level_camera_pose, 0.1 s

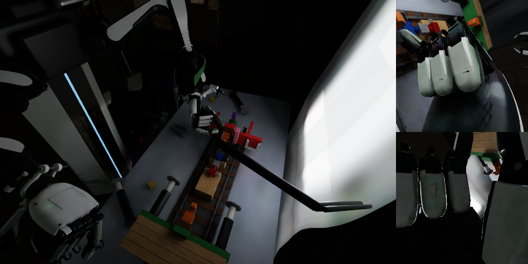R -252 447 83, 18 98 -10, -92 20 35, 35, tips 39 98 68, 40 38 74, 23 74 8, 39 72 -5, 53 72 -17. L 82 527 519, 59 77 -25, -43 4 -90, 17, tips 29 -95 71, 31 -50 72, 20 -74 9, 32 -73 -5, 47 -73 -20. Camera 679, 0 73 68, 100 0 0
R437612271518598490408520535035t500500500i500500500m500500500r500500500l500500500 L521632380559577475457504410017t500500500i500500500m500500500r500500500l500500500

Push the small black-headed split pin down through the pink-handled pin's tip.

R437612271518598490408520535041t500499500 L520633380558577474457503410000
